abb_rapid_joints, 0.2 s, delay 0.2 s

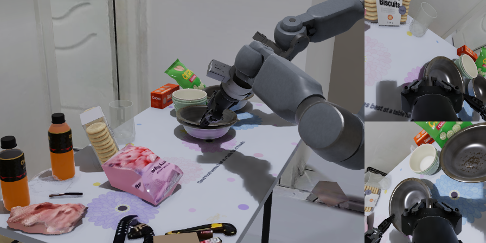R joints -17 38 -48 102 130 2 44, 547 -161 68, 56 24 -79, -37 -78 -50, 16. L joints 45 -66 13 -97 -98 17 -55, 561 1 66, 60 -32 -73, 19 -83 52, 15. Camera 58 1172 575, 40 -84 -37, -90 -43 0
T_ROB_R: MoveAbsJ [-17.0,37.9,-47.9,102.4,130.4,2.0,43.9], vmax, fine, tool0;
T_ROB_R: g_MoveTo 16.0;
T_ROB_L: MoveAbsJ [44.9,-65.7,12.6,-97.1,-98.4,17.2,-55.4], vmax, fine, tool0;
T_ROB_L: g_MoveTo 14.7;

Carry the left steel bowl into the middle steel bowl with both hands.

T_ROB_R: MoveAbsJ [-15.6,35.0,-46.9,105.8,132.6,0.8,45.8], vmax, fine, tool0;
T_ROB_R: g_MoveTo 31.9;
T_ROB_L: MoveAbsJ [44.6,-64.1,11.1,-100.3,-101.0,18.2,-58.4], vmax, fine, tool0;
T_ROB_L: g_MoveTo 31.7;
